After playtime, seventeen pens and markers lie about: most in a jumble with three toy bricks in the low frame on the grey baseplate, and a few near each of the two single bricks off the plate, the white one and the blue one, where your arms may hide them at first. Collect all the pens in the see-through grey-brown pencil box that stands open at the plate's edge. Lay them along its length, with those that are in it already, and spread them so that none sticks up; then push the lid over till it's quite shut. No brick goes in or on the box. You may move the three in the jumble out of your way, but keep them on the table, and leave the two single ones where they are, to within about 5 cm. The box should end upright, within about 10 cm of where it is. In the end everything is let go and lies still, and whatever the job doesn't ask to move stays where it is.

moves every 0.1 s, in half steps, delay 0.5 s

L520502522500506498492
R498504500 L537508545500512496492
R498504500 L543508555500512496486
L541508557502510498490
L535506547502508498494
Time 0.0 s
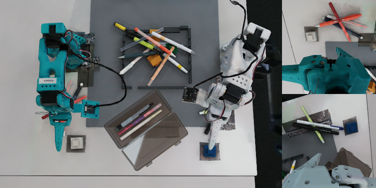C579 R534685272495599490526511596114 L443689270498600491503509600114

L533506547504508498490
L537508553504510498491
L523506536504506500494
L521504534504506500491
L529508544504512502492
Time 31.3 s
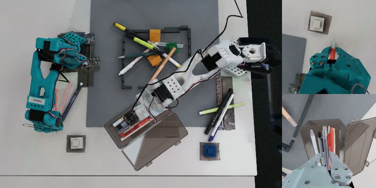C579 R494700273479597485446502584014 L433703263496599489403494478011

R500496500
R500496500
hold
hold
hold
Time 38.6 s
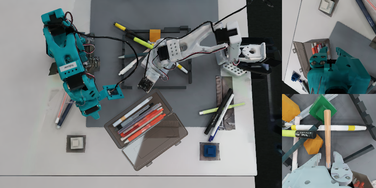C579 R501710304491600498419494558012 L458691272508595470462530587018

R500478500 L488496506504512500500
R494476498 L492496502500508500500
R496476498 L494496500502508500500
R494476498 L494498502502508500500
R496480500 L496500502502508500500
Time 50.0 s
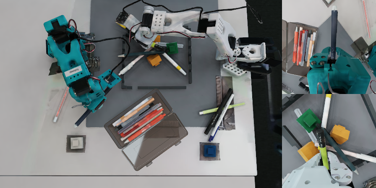C579 R493707324500600499554501584012 L465690277501600492425506566011

R496462500 L566518485492512488490
R496478500 L548540489498510494490
R498492500 L530564494504510500490
L518564500506510504490
L508562504508504506490
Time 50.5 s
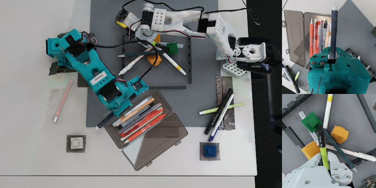C579 R494701324502600499554500584012 L482691273505599489436512576011

L502558504506502506490
L496540506506502506490
L498518504504500504514
L500508502502500502506
L500506502
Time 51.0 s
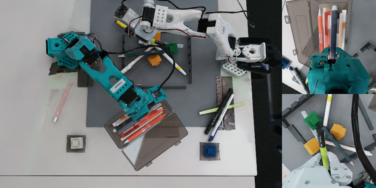C579 R493698324500600499554501584012 L490702271508599487443515581011

L500506502
L502506502
L502504500
hold
hold
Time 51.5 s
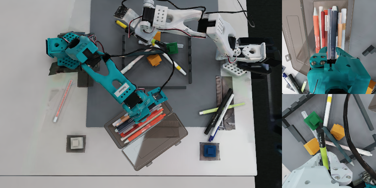C579 R493698324500600499554501584012 L490707271506599490443512582017

hold
L500484502498500498500
L498472500
L500476500
L502474498496500496500
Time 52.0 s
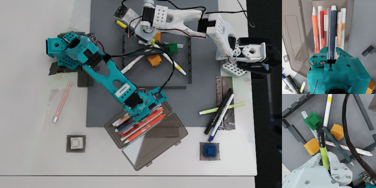C579 R493698324500600499554501584012 L490708272505599491443510582017

L502474498
L502474496496500496500
L502478496
L500478498
L500478498496500496500
L502480498
L502484498
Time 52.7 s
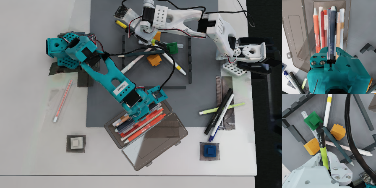C579 R493698324500600499554500584012 L490703272505599490443511582017

L500490498
L500494498
L500494498
L500494498
L500494500
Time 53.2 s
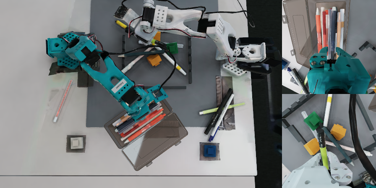C579 R493698324500600499554500584012 L490700272507599489443513582017

L500494498
hold
hold
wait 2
R498480482502490506490 L470496504500494502500
R499462466502482512490 L442488509500488504500
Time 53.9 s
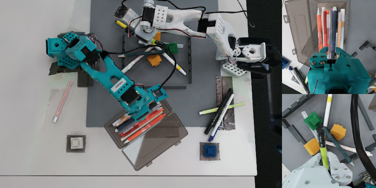C579 R493698324500600499554500584011 L490699272507599488444514581017

R498468474502486512490 L454492505500492502500
R498480474502484508490 L454498505500494502500
R501484464500478506490 L438500511500490504500
R501480456500474508490 L428500513500490504500
R500486470500480506490 L452500509500494502500
R500492470500480504490 L452500509500494504500
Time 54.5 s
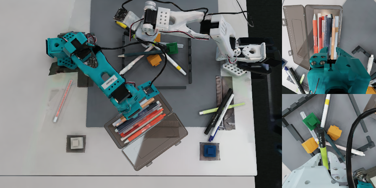C579 R493694321496600500550502587011 L484697273506599488440513579017

R501492462500474504490 L438502511500488506500
R501492454500470506490 L428502513500490506500
R500492470500482504490 L454502509
R499496468500478506490 L454502509500496504500
R497498456500470508490 L438502513502488506500
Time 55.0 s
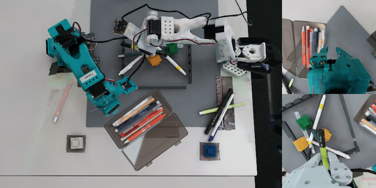C579 R493691313491600499537504593011 L470697275504599489433511573017

R499500458500472506490 L442502513502492506500
R497500454500472508490 L444510511502490504500
R493498446498466514490 L434516515506484506500
R497498462498474510490 L456512509504492504500
R499500462498474510490 L466518507504490502500
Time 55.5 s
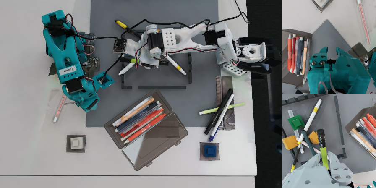C579 R494691304490600498518504598011 L455697278501599488426508566017

R497500448498466514490 L460528511508480502500
R501502436496462516490 L464532511508482502500
R499504438496462516490 L472532510508484500500
R501512436498460514490 L480530512510482500500
R501522432498460512490 L486526510510482500500
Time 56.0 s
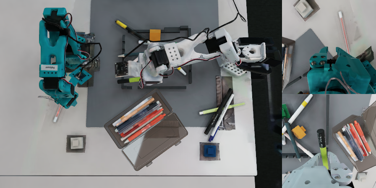C579 R493690293482598493495506600011 L441699280498600491418503557017

R501542450504464506490 L490522508508484498500
R502562470508466502490 L492518506508488498500
R502550486506478500490 L494514506506492498500
R506550494508490492490 L498508506
R502552498506494492490 L500506506
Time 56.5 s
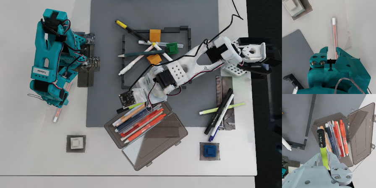C579 R493691277473595483463506593011 L434704281497600493409500541017

R502542500506496494490 L500506504
R502514498502496498514 L500504502
R500504498500496500506 L500504504
R502504498 L500504504
R502504498
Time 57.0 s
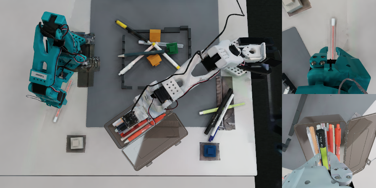C579 R492706271478596484447502585011 L432707282497600496406499534017

R500504500
R502504500
R502504500
hold
hold
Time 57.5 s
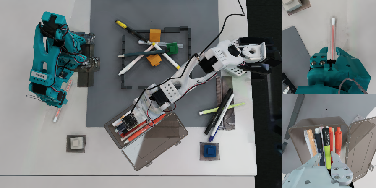C579 R492707271478596484447502585017 L432707282497600497406499534017

R500486500500500502500
R500472500498500504500
R500474500
R498474500
R498472498496500506500
R496470496496500506500
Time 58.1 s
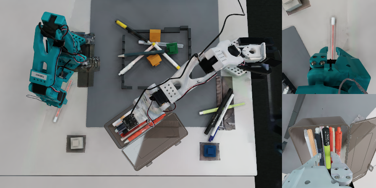C579 R492707271478596483446502584017 L432708282498600497406499534017

R496472496496500506500
R496476498496500506500
R498476498496500506500
R496472496496500506500
R496478498
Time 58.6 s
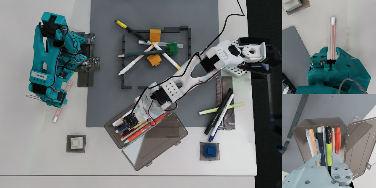C579 R493703271478596484446502584017 L432708282498600497406499534017

R496486498
R498490498
R500490498
R498490498
R498490498
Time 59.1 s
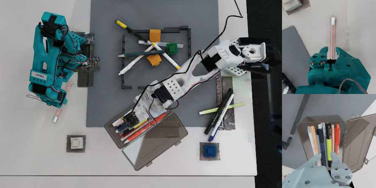C579 R493699271476596482446502584017 L432708282498600497406499534017

R500494500
hold
hold
hold
hold
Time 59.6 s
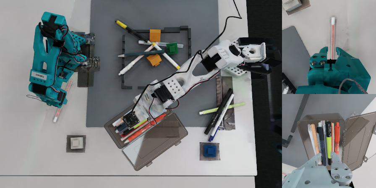C579 R493699271476595482446502584017 L432708282498600497406499534017

hold
hold
hold
R498496528500506500500 L500516500
R497488558502512502500 L500532500
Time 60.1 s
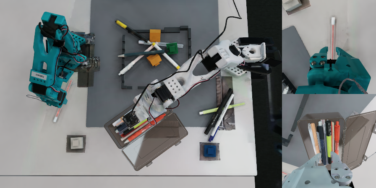C579 R493698271475595482446502584017 L432708282498600497406499534017

R497490574502514504500 L500530502
R497494574502512504500 L500520502
R499498574504512504500 L500518500
R499498544502510502500 L500512500
R499498544502510502500 L500504500502500500483
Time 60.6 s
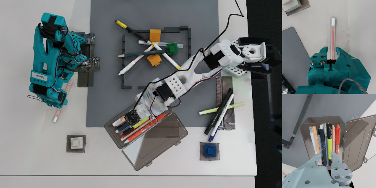C579 R494698276476596484448501585017 L432711282497600496406499534017

R501500562504512502500 L500502502502500500483
R499500566504516502500 L500500502502500500492
R499498562502518504504 L500500500500500500492
R501500566504518504500 L500500500500500500492
R499502560502520502500 L500486500
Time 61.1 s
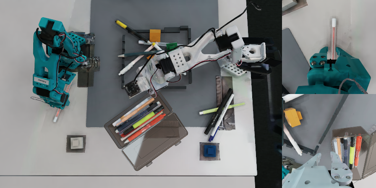C579 R494697291472595489454497589017 L432714282498600497406499534009

R499504552500522502500 L500470500
R499504538500518502500 L498462496
R500504524500512500500 L496460490492500502492
R500504518500510500500 L498466490492500502492
R500504516500510502500 L498470490492500502492
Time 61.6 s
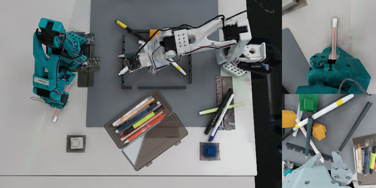C579 R494697307469595496469494595020 L432714282498600498406499534009

R500502510500506502500 L498480492494500502492
R500502510498508500500 L498488492494500502492
R498504514498514502500 L498492492494500502492
R498508516498514502500 L498492494494500502492
R500510514496516500500 L498492492494500502492
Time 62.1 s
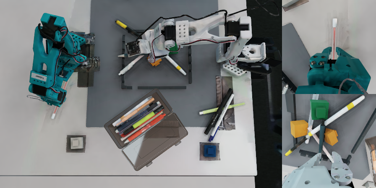C579 R494698313468595499478494597020 L433708284499600502406498534009

R500512514496518500500 L498494494
R500508508498512500500 L500496496
R502504504498506500500 L500496496
hold
hold
